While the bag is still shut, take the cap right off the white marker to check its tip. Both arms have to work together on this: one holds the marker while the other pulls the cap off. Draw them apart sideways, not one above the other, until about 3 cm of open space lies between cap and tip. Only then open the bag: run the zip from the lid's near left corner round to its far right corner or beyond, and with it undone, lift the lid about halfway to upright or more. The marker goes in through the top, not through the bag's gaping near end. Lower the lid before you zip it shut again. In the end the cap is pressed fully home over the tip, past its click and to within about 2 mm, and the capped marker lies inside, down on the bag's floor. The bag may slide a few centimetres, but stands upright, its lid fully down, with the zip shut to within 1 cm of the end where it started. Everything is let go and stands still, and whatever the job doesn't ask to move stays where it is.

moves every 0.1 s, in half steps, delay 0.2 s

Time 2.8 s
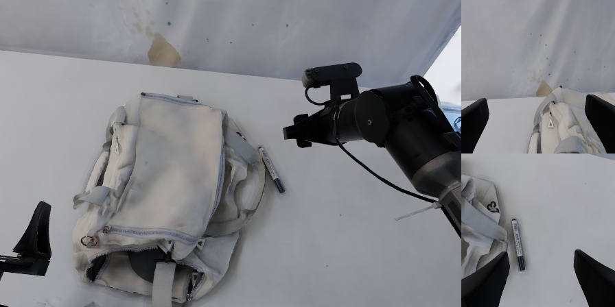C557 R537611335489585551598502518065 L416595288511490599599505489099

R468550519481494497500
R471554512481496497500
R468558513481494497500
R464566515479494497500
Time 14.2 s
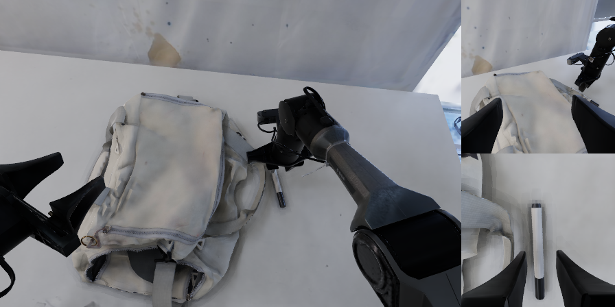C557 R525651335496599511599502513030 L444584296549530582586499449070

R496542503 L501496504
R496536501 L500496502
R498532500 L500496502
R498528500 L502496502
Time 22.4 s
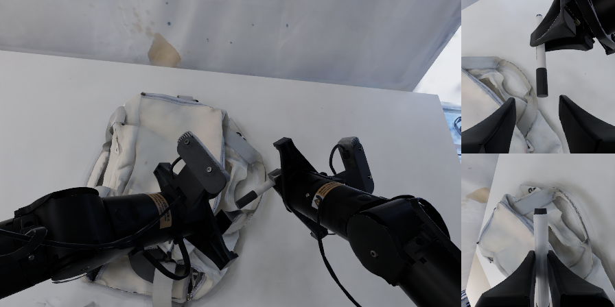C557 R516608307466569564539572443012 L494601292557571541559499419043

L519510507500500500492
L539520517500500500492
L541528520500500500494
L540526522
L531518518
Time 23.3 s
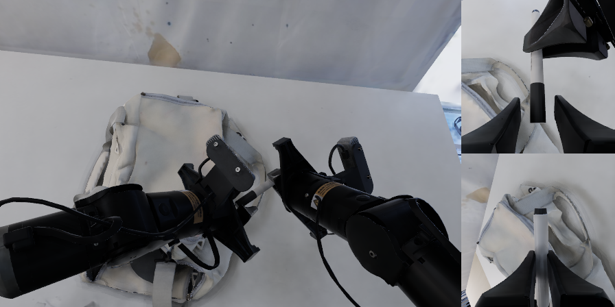C557 R516608307466569564539572443012 L501608296556573540559499419034

L505494505501500496466
L503494506501500496481
L505494503501500496487
L505494503501500496487
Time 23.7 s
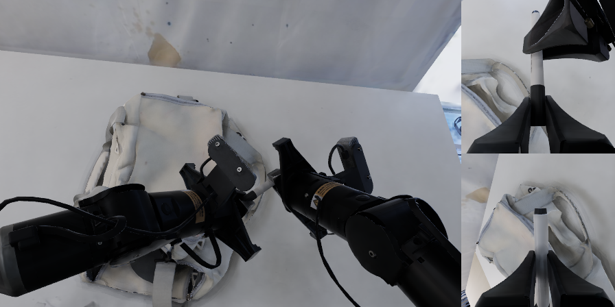C557 R516608307466569564539572443012 L501609296556573540559499419014

L505492505501500496487
L495494497
L486494490
L478494485
L471496480
R504500501 L464496475
R511500504 L459496472
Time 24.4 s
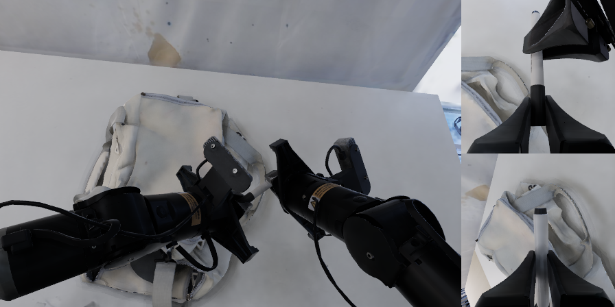C557 R514608307465569564540572444012 L500609295556572540560497420014

R515500508 L457496470
R524500511502506498490 L466496475
R531500516501508496490 L468498474503504504490
R520500509 L475496479
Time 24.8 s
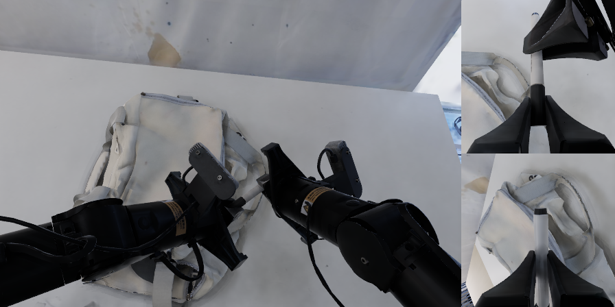C557 R513608306464569563539573444012 L495608292557571541560497420014

R505500503 L477496483
L478500485
L478500485
L478502487
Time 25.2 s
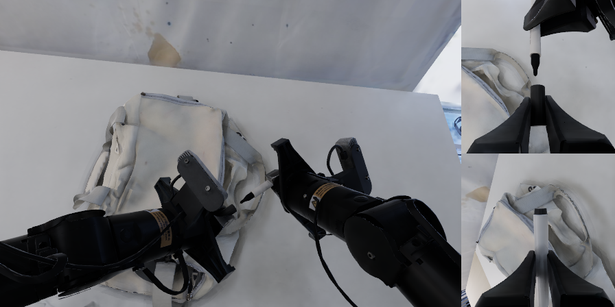C557 R516609307466569564539572443012 L492608289557571540559499419014

L480500489
L485500492
L489500494
L491502495
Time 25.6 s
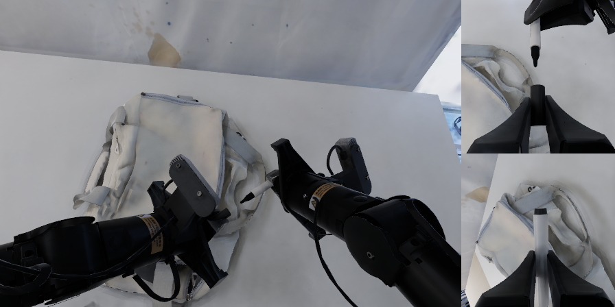C557 R516609307466569564539572443012 L490608288557571540559499419014

L491502495
L491502495
L492500497
L492500497
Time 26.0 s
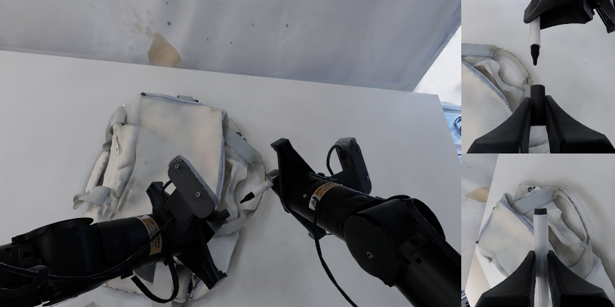C557 R516608307466569564539572443012 L490608288557572540559499419014

L492500497
L492500497
L492500497
L493500497
L494502499
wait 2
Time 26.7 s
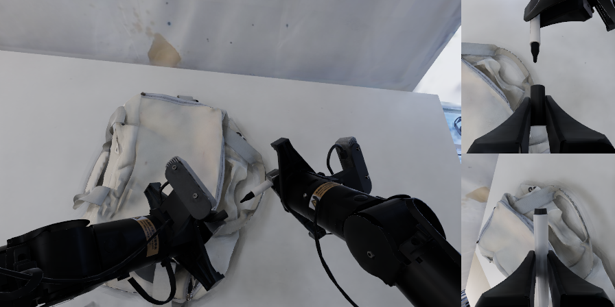C557 R516608307466569564539572443012 L489608288557571541559499419014

hold
hold
L496502499
L491504495
L489504496
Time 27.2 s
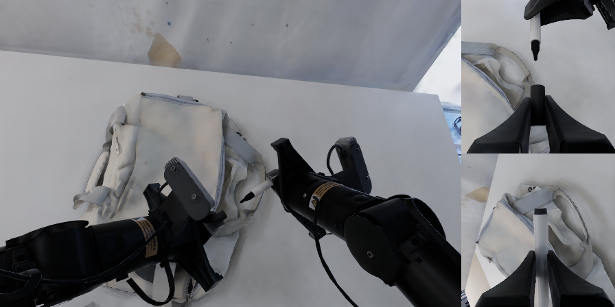C557 R516608307466569564539572443012 L489608287557572540559499419014

L493502497
hold
hold
hold
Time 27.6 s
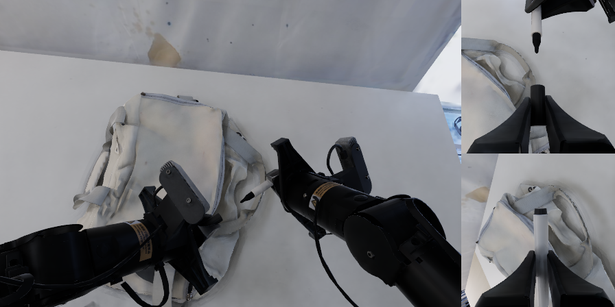C557 R516608307466569564539572443012 L487609287557572540559499419014

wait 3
L514498510
L525496519
L532496526
L539496529
L536498527
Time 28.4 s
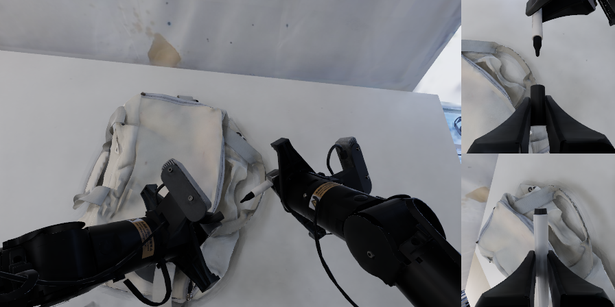C557 R516608307466569564539572443012 L489608288557572541559499419014

L536498525
L534500523
L534498523
L534500523
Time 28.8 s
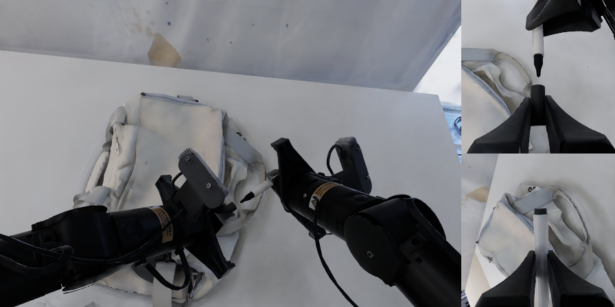C557 R516608307466569564539572443012 L494608292557572540559499419014

L534498523
L534498523
L536500523
R491502493 L536500523
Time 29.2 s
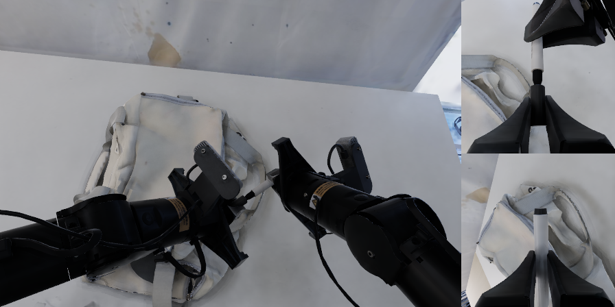C557 R516608308467569564539572443012 L498608295557572540558500419014

R480502485 L536500525
R469500478 L538498527
R466500477 L538496525
R464500475499494504490 L534494523499498494490
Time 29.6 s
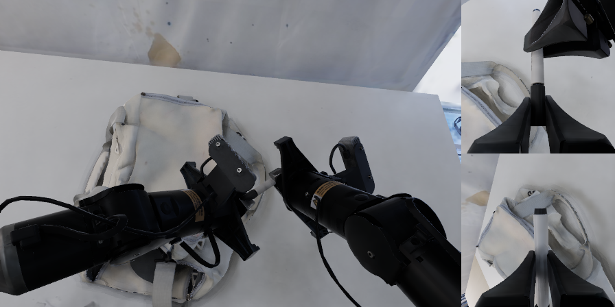C557 R518609308470569566539572442012 L502609297556573540557501418013

R460500474499492506490 L527494520499496492490
R460498476499492506490 L525492519501496492490
R458496476499492506490 L525490519501496492490
R465496479499492508490 L518490513501496490490
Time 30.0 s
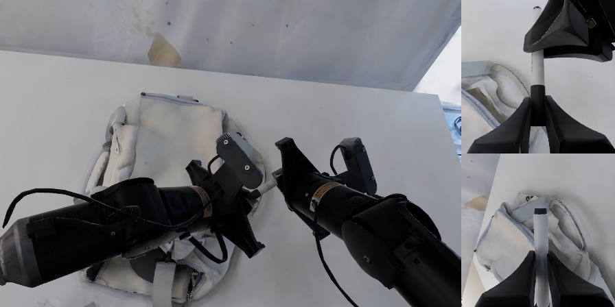C557 R519609308472570566539571442012 L503610297555574539557501418013

R469496482499490508490 L511490508501496490490
R474496486499490508490 L507490505501496490490
R476494487499492508490 L505490503501498490490
R482494490499494508490 L501492504503500492490
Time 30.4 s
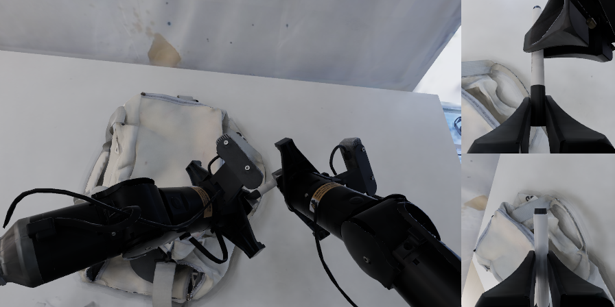C557 R518609308471570566540571443012 L503610297555574539558500419013

R489496496499496506490 L498492502503500493490
R494496499499498506490 L496492501505500495490
R496496499499500506490 L498492502
R496496499499502506490 L501492504
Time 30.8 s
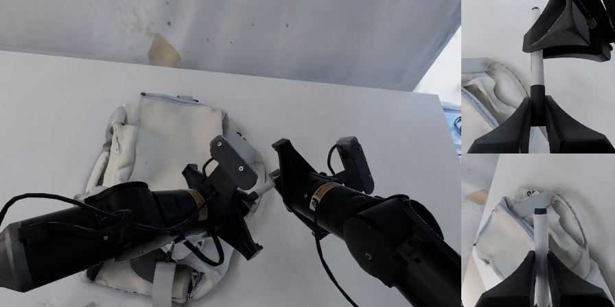C557 R517609308468569565542572444012 L502610296556573539559497419013

R496496499499502506490 L503492506
R498498498499502506490 L503492506
R498496498499504506490 L503492506
R498498498499504504490 L503492506
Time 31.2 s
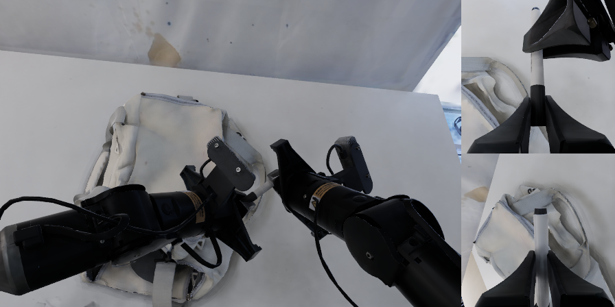C557 R516609308467569564542572445012 L501610296556573539560497420013

R498498498499504504490 L503494506
R498498498497504507490 L503494506
R498498498497504507490 L503494504
R498498498497502505490 L503494504
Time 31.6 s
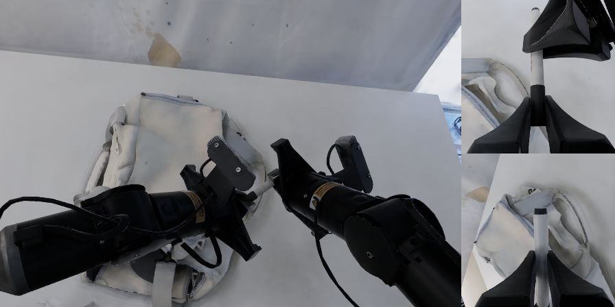C557 R516609308467569565542572445012 L502610296557572540559498419013

R497498496497502505490 L503494504
R497500496497502505490 L503494504
R495500497499504504490 L503496504
R495498497499504504490 L503496504
R497498496499504504490 L503496504
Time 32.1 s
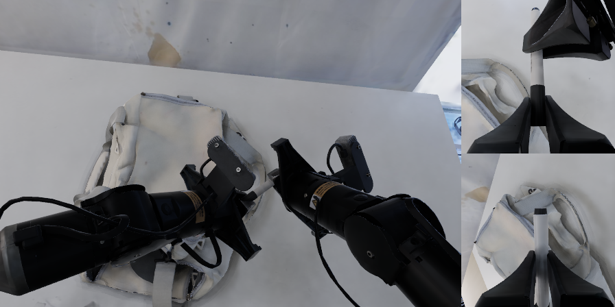C557 R516609308467569565542572445012 L502609296557572540559498419013

R500500498497504507490 L502494502
R498500498497502507490 L502496502
L502496502
R495500497 L502496502
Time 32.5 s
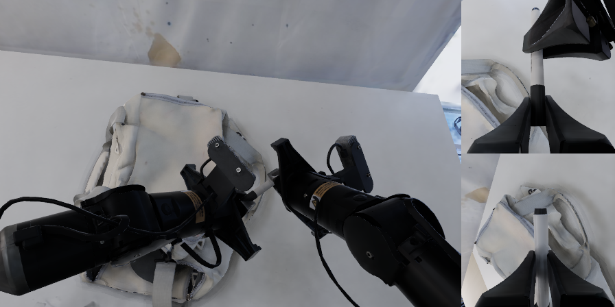C557 R517609308467569565542572444012 L502609296557572540559498419013

R495500497 L502496502
R495500497 L502496502
R497500496 L502496502500500498527
L502496502500500498527
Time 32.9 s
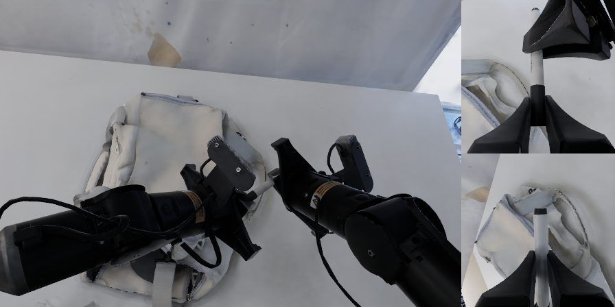C557 R516608308467569564542572445012 L502609296557572540559498419014

L502498502500500500520
hold
L498504498
L498502498
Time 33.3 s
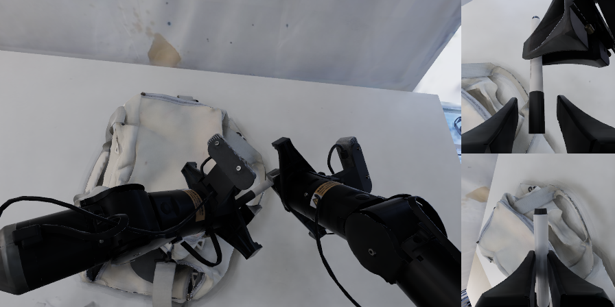C557 R516608308466569564538572443012 L502609297558571541559499419039

L498502498
L498502498
L498502498
L480482485
L462462473
L459462472
R516518510499490492490 L445470486495500507500
R531540522498478484490 L433480500493498509500
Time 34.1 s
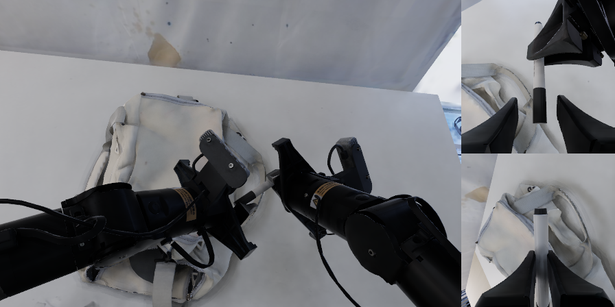C557 R516609307466569564539572443012 L498602295558570542559499419039

R531542522496476484490 L438490503491498509500
R523542517494476485490 L440506521489498510491
R516536512494476485490 L443520537489498510491
R516532512495474482490 L441528549488496512495
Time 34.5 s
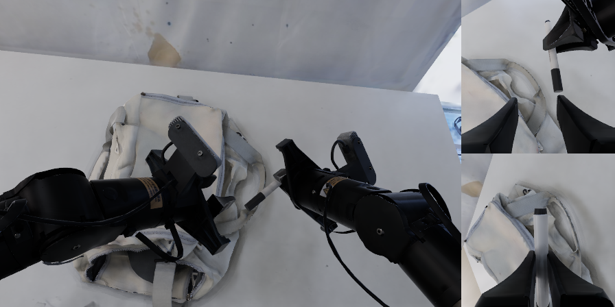C557 R520614310465573559551568447012 L489598297556572542560500420035

R510518511499482490490 L458522530489498508500
R510516511499482490490 L458526532489498510493
R510516511498480488490 L456528541487498510493
R512522512496476486490 L447532552487498510500
